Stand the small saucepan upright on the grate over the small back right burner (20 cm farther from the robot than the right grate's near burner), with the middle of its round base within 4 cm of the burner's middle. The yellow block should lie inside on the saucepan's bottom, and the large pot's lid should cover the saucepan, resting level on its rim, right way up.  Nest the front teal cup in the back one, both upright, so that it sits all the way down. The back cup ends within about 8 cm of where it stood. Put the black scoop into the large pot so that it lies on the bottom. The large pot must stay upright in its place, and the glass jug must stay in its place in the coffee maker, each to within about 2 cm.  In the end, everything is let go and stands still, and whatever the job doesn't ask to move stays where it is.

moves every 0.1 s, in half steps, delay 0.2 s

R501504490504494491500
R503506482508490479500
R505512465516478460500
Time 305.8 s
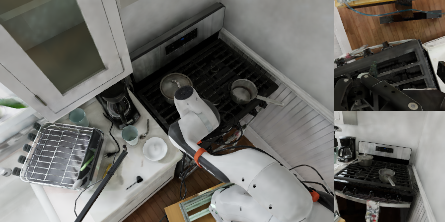C564 R543737332529595488408524469088e586646241

R508514451523472445500
R505518441527464433500
R504518440529460427500
R499520447526456426500
R494520455521456429500
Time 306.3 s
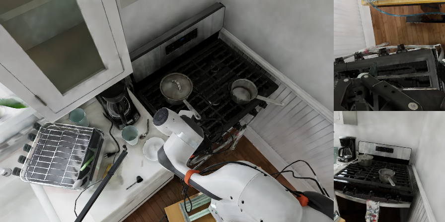C564 R543740323558581507428555457088e584646241

R487520466515458435500
R480520470512460437500
R471520475506460440494
R461520477502458441494
R448522480497458444493
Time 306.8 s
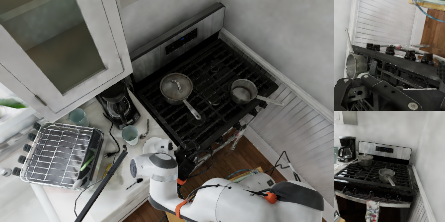C564 R542745315580548535473582449087e575645248

R440526482492458444500
R430532484486454441495
R421540484479452438500
R413546487472450437493
R409550489467450436500
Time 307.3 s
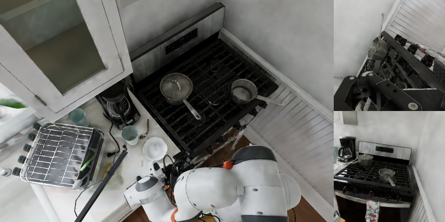C564 R535747312578519560523580445077e558646271

R408548494461452435493
R407542500458454434500
R409534503456458438493
R412530508455460441500
R416524511457462444494
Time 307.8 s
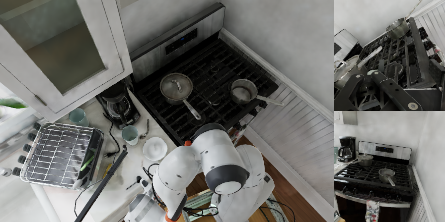C564 R520757310559509580568548445068e540657291

R418518511458462446500
R420516510459462450494
R421518512458462453500
R424520517459458455494
R426520521460456456500
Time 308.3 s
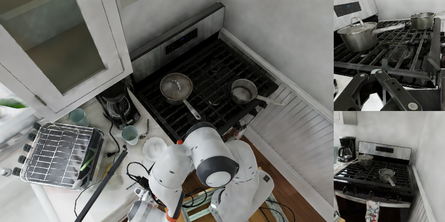C564 R506761312541515590590507457058e537661295

R429518526463450457494
R430512528464446459500
R427504534467436459493
R425496538469428463500
R431488541476426468490
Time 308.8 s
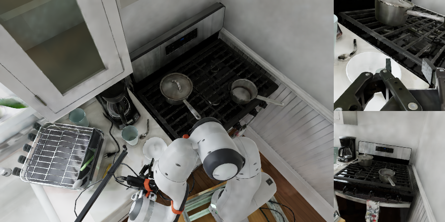C564 R491767315519533592596474489050e545658298

R441482542481426472492
R453482542487428478495
R458488539489430481500
R462492534489436486500
R465496528484440489500
